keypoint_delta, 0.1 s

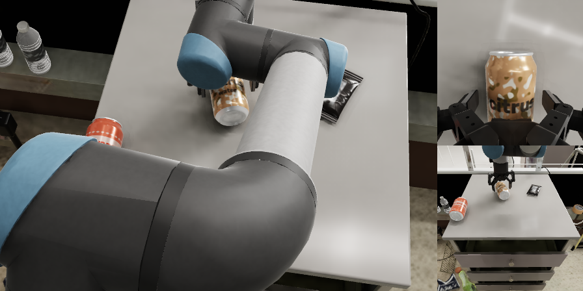R 17 866 602, 0 100 0, 99 0 14, 85. Camera 909, 0 87 49, 100 0 0

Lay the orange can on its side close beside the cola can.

R500500500523500503477500497
